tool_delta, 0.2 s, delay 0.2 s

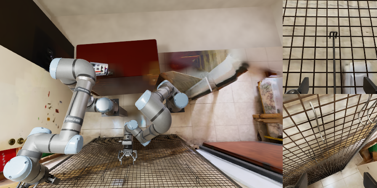R -481 806 -283, -17 89 -42, -94 -1 34, 88. L -104 1134 -312, 1 -33 -94, -100 0 -1, 88. Camera 2401, 0 98 20, 100 0 0

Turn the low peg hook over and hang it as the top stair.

R500500500500500500500 L509500526501499500458
